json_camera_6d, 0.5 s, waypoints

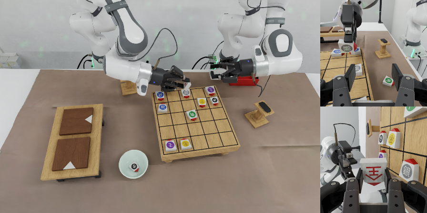R 108 -102 892, 93 17 34, -37 58 73, 36. L 234 -156 918, -97 8 21, 6 -81 58, 60. Camera 873, 2 -59 -81
{"right": {"position": [0.108, -0.102, 0.892], "rotation": [0.071, 0.799, -0.597, -0.372, 0.577, 0.728], "gripper": 0.036}, "left": {"position": [0.234, -0.156, 0.918], "rotation": [-0.222, -0.575, -0.787, 0.060, -0.814, 0.578], "gripper": 0.060}}

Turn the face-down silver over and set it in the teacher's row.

{"right": {"position": [0.107, -0.115, 0.873], "rotation": [0.084, 0.800, -0.595, -0.134, 0.600, 0.788], "gripper": 0.000}, "left": {"position": [0.179, -0.124, 0.884], "rotation": [-0.057, -0.589, -0.806, 0.054, -0.808, 0.587], "gripper": 0.060}}
